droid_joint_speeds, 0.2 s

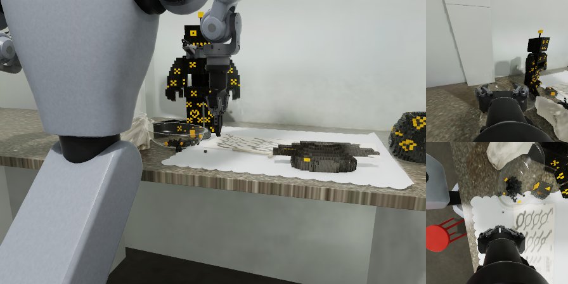R joints -98 -67 42 131 86 -26 -18, 284 -206 70, -1 0 -100, 99 -11 -1, 6. L joints 100 -62 -73 -135 -40 35 22, 416 330 221, 92 -26 -29, -27 -96 -1, 90. Camera -607 -448 270, 93 27 -24, 28 -96 0

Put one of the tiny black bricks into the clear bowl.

[-0.03, -0.37, 0.33, -0.19, 0.14, 0.05, -0.22, 1.00, 0.00, 0.00, 0.00, 0.00, 0.00, 0.00, 0.00, 0.00]
